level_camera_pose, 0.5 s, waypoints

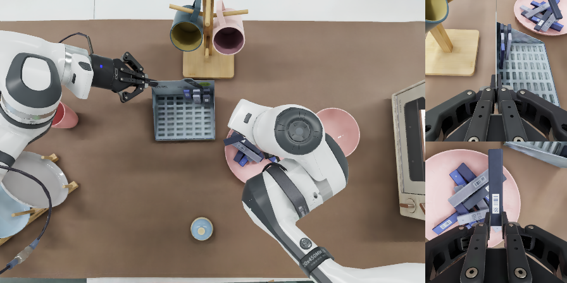R 118 737 113, -2 99 13, -32 -13 94, 18. L -160 722 243, 77 63 1, 2 0 -100, 3. Camera 854, 0 99 12, 100 0 0
R529684278498599513468487594018 L460681311577563501502500400003

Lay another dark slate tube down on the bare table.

R516679270504586551421472555000 L459682311577564500501499400000
